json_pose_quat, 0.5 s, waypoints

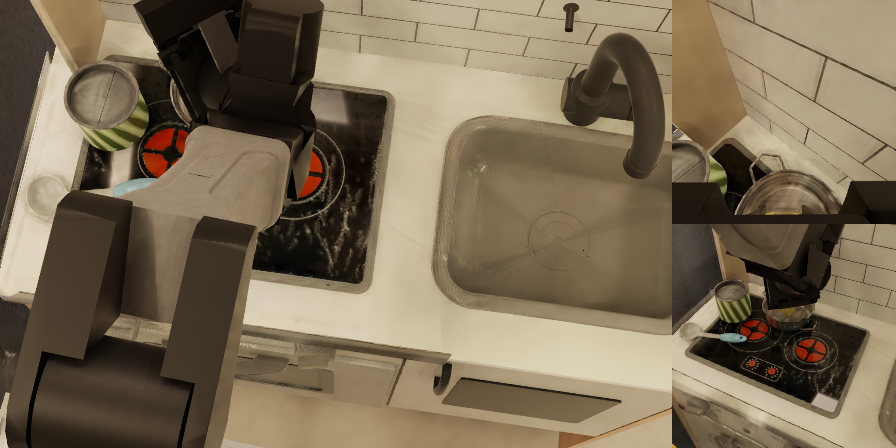R 467 48 40, 62 52 -59, 64 -77 -1, 29. Camera 98 -115 876, 29 4 -96, 14 -99 0
{"arm": {"position": [0.467, 0.048, 0.040], "rotation": [0.156, -0.839, -0.299, -0.426], "gripper": 0.029}}

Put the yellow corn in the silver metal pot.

{"arm": {"position": [0.471, 0.047, 0.032], "rotation": [0.156, -0.839, -0.298, -0.427], "gripper": 0.024}}
